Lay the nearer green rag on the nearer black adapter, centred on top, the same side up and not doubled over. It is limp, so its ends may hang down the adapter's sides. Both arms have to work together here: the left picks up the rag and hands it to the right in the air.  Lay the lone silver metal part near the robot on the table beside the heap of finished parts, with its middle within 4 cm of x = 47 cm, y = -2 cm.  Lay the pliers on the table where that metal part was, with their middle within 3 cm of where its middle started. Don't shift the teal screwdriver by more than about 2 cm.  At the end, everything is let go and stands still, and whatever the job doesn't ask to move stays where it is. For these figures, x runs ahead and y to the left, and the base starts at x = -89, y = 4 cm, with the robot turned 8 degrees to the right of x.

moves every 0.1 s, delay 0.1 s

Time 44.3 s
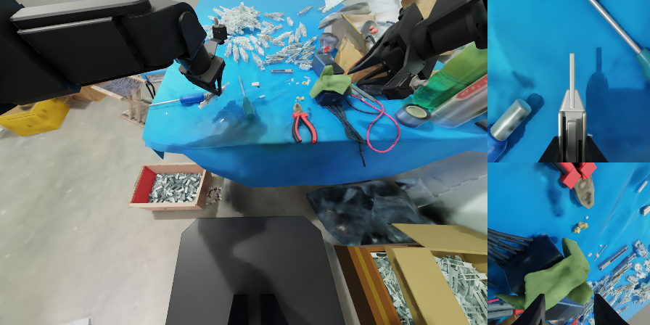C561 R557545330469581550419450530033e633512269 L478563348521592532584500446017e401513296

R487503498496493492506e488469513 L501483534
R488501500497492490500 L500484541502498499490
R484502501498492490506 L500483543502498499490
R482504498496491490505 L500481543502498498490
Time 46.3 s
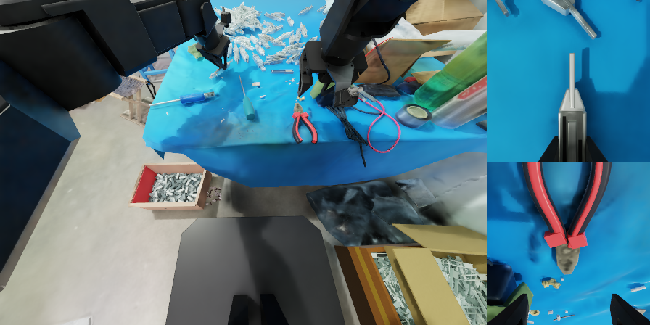C561 R539557327498597526400498499055e600478291 L479572394523591534583500444017e430516310

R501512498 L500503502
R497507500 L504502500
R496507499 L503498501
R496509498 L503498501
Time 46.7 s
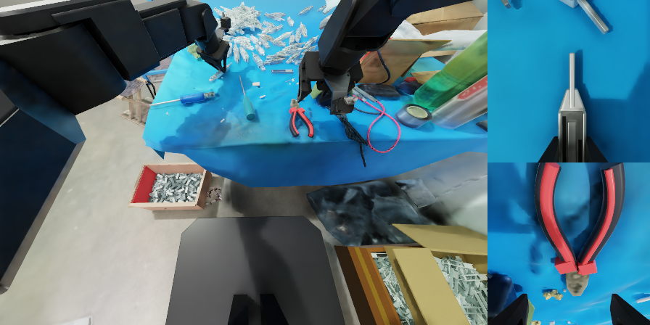C561 R541560328499596526400499500055e599478292 L478575394521592534583501445017e430518310

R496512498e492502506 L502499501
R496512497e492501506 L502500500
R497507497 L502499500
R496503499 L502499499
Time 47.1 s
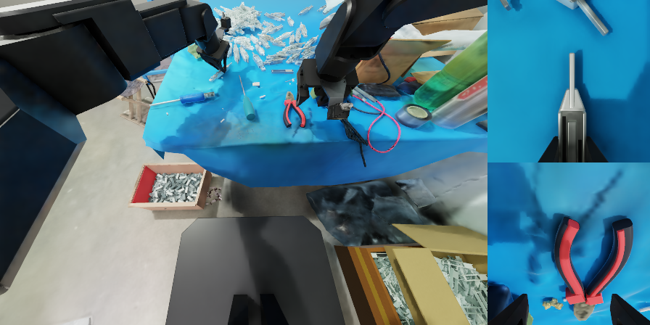C561 R541563327499597526400499500055e598478292 L478575394521591534583501444017e430518310

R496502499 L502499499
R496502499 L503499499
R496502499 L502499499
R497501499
